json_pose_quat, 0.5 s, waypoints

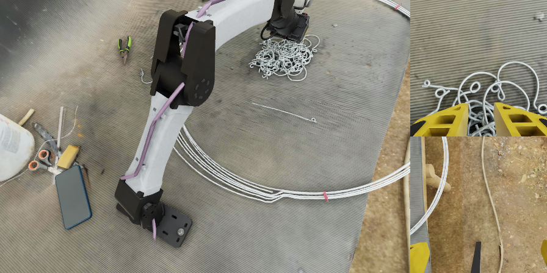R 276 -336 306, 46 0 -89, -1 -100 0, 94. L 612 172 46, 56 -7 -83, -12 -99 0, 21. Camera 53 14 568, 29 40 -87, 47 -85 -24
{"right": {"position": [0.276, -0.336, 0.306], "rotation": [0.001, 0.972, -0.007, 0.235], "gripper": 0.094}, "left": {"position": [0.612, 0.172, 0.046], "rotation": [0.018, 0.954, -0.056, 0.294], "gripper": 0.021}}

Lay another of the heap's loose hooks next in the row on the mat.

{"right": {"rotation": [0.000, 0.972, -0.006, 0.235]}, "left": {"position": [0.609, 0.168, 0.012], "rotation": [0.018, 0.954, -0.054, 0.295]}}
